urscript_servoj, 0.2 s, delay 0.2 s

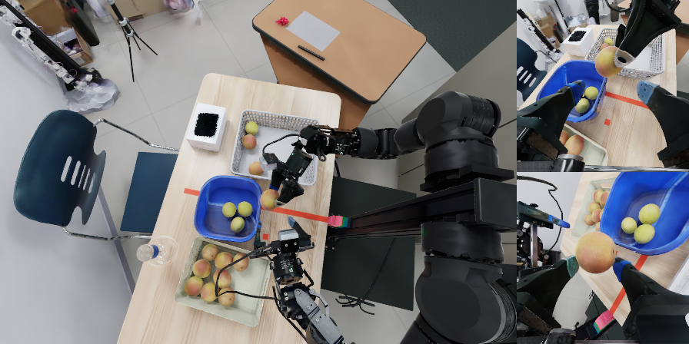R joints 7 13 -10 99 59 5 -68, 293 -1 189, 33 77 -54, 37 -63 -68, 48. L joints -35 -62 68 98 -38 -26 -9, 282 62 208, 36 -85 -39, -93 -34 -13, 77. Camera 314 132 850, 6 -29 -95, -98 -20 0
servoj([0.1180, 0.2321, -0.1787, 1.7243, 1.0262, 0.0930, -1.1782]) # right
rq_move(124) # right
servoj([-0.6153, -1.0795, 1.1861, 1.7098, -0.6569, -0.4488, -0.1587]) # left
rq_move(46) # left

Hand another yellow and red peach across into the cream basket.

servoj([0.1064, 0.2239, -0.1877, 1.7374, 1.0236, 0.0908, -1.1780]) # right
rq_move(207) # right
servoj([-0.6092, -1.0711, 1.1846, 1.7104, -0.6622, -0.4463, -0.1681]) # left
rq_move(42) # left
